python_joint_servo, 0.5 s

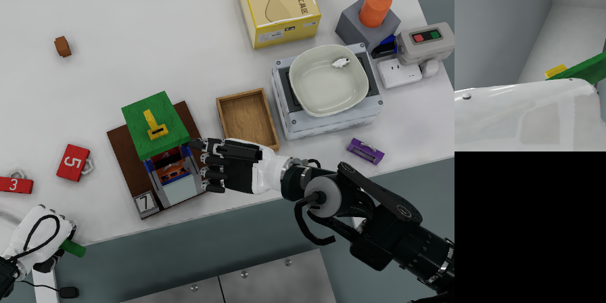R joints 29 -17 51 97 3 -29 -28, 427 -24 286, 61 68 41, 39 19 -90, 40, tips -27 120 160, -31 181 177, -33 125 126, -53 131 115, -72 137 105. L joints -32 42 -18 -72 128 9 -9, 377 249 12, -14 -17 -98, 77 -63 0, 19, tips 29 120 194, 31 177 204, 39 130 153, 60 135 147, 81 139 140. Camera 155 -14 1118, 28 -7 -96, -25 -97 0
right.servo_j([0.505, -0.289, 0.897, 1.688, 0.058, -0.511, -0.484])
right.gripper.move(0.040)
right.move_thumb(-0.027, 0.120, 0.160)
right.move_index(-0.031, 0.181, 0.177)
right.move_middle(-0.033, 0.125, 0.126)
right.move_ring(-0.053, 0.131, 0.115)
right.move_little(-0.072, 0.137, 0.105)
left.servo_j([-0.561, 0.735, -0.322, -1.258, 2.238, 0.149, -0.152])
left.gripper.move(0.019)
left.move_thumb(0.029, 0.120, 0.194)
left.move_index(0.031, 0.177, 0.204)
left.move_middle(0.039, 0.130, 0.153)
left.move_ring(0.060, 0.135, 0.147)
left.move_little(0.081, 0.139, 0.140)

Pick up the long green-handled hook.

right.servo_j([0.779, -0.276, 0.863, 1.482, 0.183, -0.521, -0.527])
right.gripper.move(0.045)
right.move_thumb(-0.027, 0.121, 0.160)
right.move_index(-0.031, 0.180, 0.177)
left.servo_j([-0.576, 0.736, -0.294, -1.257, 2.217, 0.157, -0.146])
left.gripper.move(0.000)
